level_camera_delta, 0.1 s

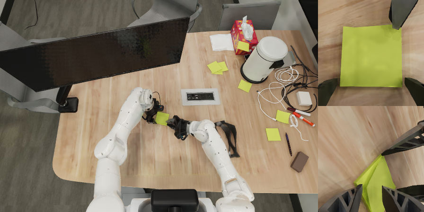R 75 1133 409, -71 60 36, -44 -78 45, 22. L -1 1140 452, 31 95 -7, -21 0 -98, 80. Camera 1164, 1 91 42, 100 -1 0

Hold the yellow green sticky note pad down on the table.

R495503504500500500498 L502506500500500500500
